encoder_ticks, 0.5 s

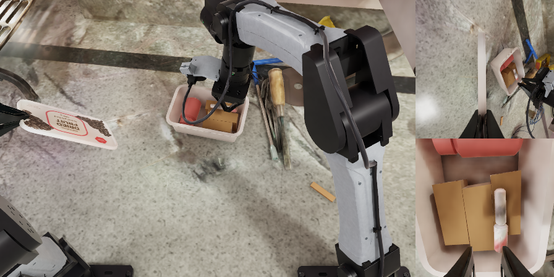R joints 29 123 102 -67 -5 -46, 365 -30 83, 0 10 -100, 97 -25 -2, 23. L joints 46 75 73 -85 42 -5, 225 321 237, 50 -44 -75, 57 -47 67, 5. Camera -120 -10 730, 52 3 -85, 1 -100 -3
2377,3442,3212,1288,1992,1525,23,2571,2904,2875,1078,2522,1990,5

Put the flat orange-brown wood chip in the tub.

2336,3259,2999,1299,2010,1570,34,2571,2904,2875,1078,2522,1990,0
